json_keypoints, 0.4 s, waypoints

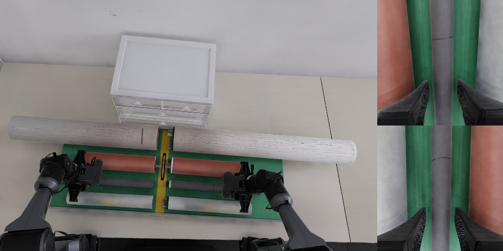R 197 -217 86, 9 25 -96, 100 -5 8, 38. L 215 294 87, 6 -10 -99, -100 4 -7, 38. Camera -15 0 1124, 39 -5 -92, 2 -100 6
{"right": {"points": [186.3, -246.4, 201.9, 167.8, -215.2, 83.9, 225.6, -218.0, 88.3]}, "left": {"points": [206.8, 306.4, 205.7, 185.6, 294.9, 84.6, 243.6, 292.7, 88.6]}}

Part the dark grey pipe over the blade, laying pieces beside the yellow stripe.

{"right": {"points": [177.7, -214.9, 290.8, 179.5, -169.4, 175.9, 236.5, -171.6, 191.1]}, "left": {"points": [188.9, 281.7, 292.3, 193.4, 247.5, 173.7, 249.4, 245.3, 190.9]}}
